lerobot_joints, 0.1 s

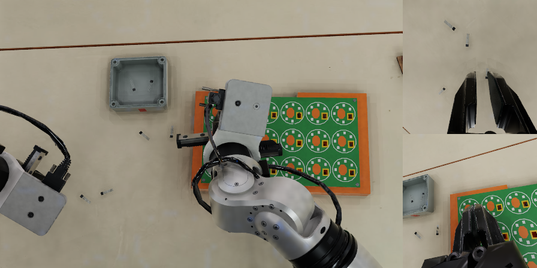R joints -47 -5 31 6 64 46 -61, 363 13 51, 75 9 -65, 11 -99 -1, 1. L joints -74 80 -90 24 -11 -36 -61, 259 248 44, -4 -21 -98, -85 52 -8, 14. Camera 163 -12 690, 26 9 -96, 1 -100 -8
{"right_j1.pos": -47.0, "right_j2.pos": -5.0, "right_j3.pos": 31.0, "right_j4.pos": 6.0, "right_j5.pos": 63.5, "right_j6.pos": 46.3, "right_j7.pos": -61.0, "right_grip.pos": 1, "left_j1.pos": -74.4, "left_j2.pos": 79.9, "left_j3.pos": -90.3, "left_j4.pos": 23.9, "left_j5.pos": -10.6, "left_j6.pos": -35.6, "left_j7.pos": -61.0, "left_grip.pos": 17}

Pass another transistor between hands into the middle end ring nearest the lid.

{"right_j1.pos": -47.7, "right_j2.pos": -5.0, "right_j3.pos": 30.9, "right_j4.pos": 5.9, "right_j5.pos": 63.3, "right_j6.pos": 46.1, "right_j7.pos": -60.8, "right_grip.pos": 0, "left_j1.pos": -74.0, "left_j2.pos": 77.9, "left_j3.pos": -91.2, "left_j4.pos": 26.3, "left_j5.pos": -8.8, "left_j6.pos": -35.7, "left_j7.pos": -62.2, "left_grip.pos": 17}
